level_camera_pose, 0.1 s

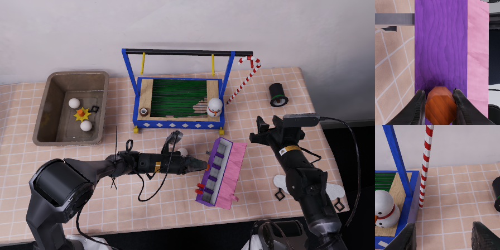R 240 615 311, -10 47 88, 100 5 8, 39. L 59 751 218, 96 29 4, 29 -95 -9, 20. Camera 856, 2 90 43, 100 -2 0
R560654328490547588600505508039 L515688305596529504529405491020

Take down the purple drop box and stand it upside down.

R560654328490547588600505508040 L515688304596529504529405491000
